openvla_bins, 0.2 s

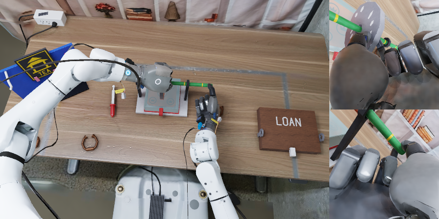R 177 -96 1000, -21 -98 1, -2 0 -100, 11, tips -55 -154 228, -55 -174 228, -28 -136 138, -7 -141 132, 7 -153 121. L -9 -112 959, 14 -33 93, 99 2 -14, 11, tips -60 156 217, -60 177 218, -32 148 126, -15 158 120, 5 161 111. Camera 1036, 0 -39 -92

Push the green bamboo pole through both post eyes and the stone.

117 127 128 128 128 128 0 128 128 128 128 128 128 128 128 128 128 128 128 128 128 128 128 128 128 128 128 128 0 128 128 128 128 128 128 128 128 128 128 128 128 128 128 128
